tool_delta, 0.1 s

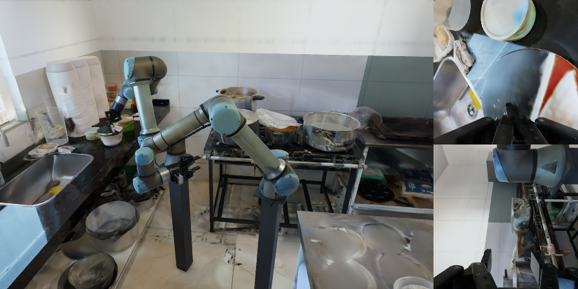R -94 712 1226, 79 0 61, 0 100 0, 53. L -752 771 1848, -46 82 -35, 65 58 49, 0. Camera 947, 0 45 89, 100 0 0

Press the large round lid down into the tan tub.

R500500500500500500499 L499505505500500500499
